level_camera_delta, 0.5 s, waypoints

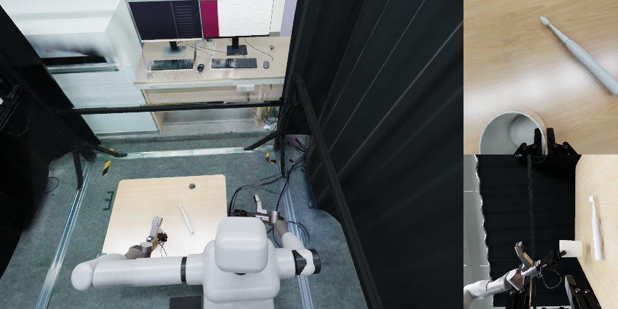R -12 1341 483, -99 -10 12, -11 99 -4, 43. L -427 1390 370, 8 83 55, 98 3 -19, 6. Camera 1499, -1 83 56, 100 1 0

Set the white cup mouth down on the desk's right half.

R494515480507509503499 L570444528513479442494
